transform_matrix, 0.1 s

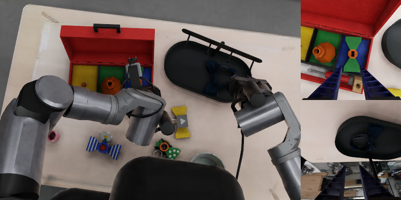R 447 -228 117, 46 1 -89, -3 100 0, 33. L 378 82 64, 47 17 -87, 34 -94 -1, 43. Camera 137 10 1222, 18 2 -98, 14 -99 0
right matrix: -0.888 -0.027 0.459 0.447 -0.025 1.000 0.011 -0.228 -0.459 -0.002 -0.889 0.117; gripper: 0.033
left matrix: 0.819 0.335 0.465 0.378 0.287 -0.942 0.174 0.082 0.497 -0.009 -0.868 0.064; gripper: 0.043

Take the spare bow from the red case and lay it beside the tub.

right matrix: -0.888 -0.025 0.459 0.447 -0.023 1.000 0.010 -0.228 -0.459 -0.002 -0.888 0.117; gripper: 0.034
left matrix: 0.835 0.262 0.483 0.384 0.225 -0.965 0.134 0.081 0.501 -0.003 -0.865 0.064; gripper: 0.042
